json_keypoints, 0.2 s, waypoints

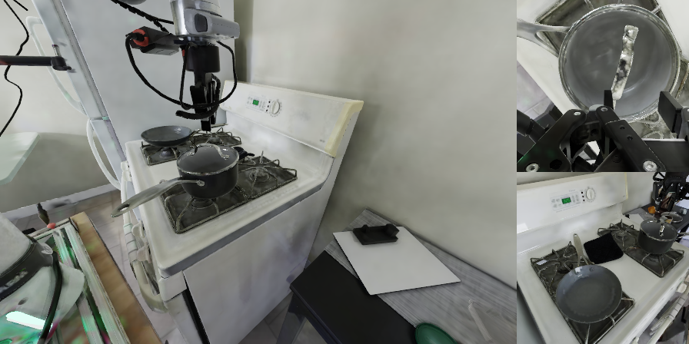R 409 -50 225, 0 1 -100, 75 66 1, 49. Camera 150 -411 353, 68 51 -53, 62 -78 5
{"arm": {"points": [409.7, -51.2, 345.1, 383.6, -72.2, 224.8, 435.3, -26.9, 225.3]}}

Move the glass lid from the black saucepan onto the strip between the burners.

{"arm": {"points": [397.9, -49.5, 332.3, 367.4, -65.5, 212.4, 428.0, -33.5, 212.3]}}
